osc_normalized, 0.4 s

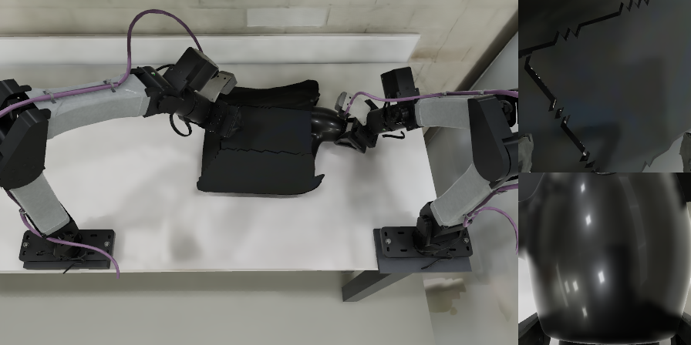R 286 -238 48, 22 61 -76, 93 -36 -2, 66. L 264 54 130, 20 -51 -84, -53 -77 35, 85. Camera -228 -2 942, 41 -2 -91, -2 -100 2

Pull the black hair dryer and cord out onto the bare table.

[0.000, 0.000, 0.000, 0.000, 0.000, 0.000, 0.26, 0.005, -0.302, 0.002, 0.294, -0.080, -0.073, -0.87]
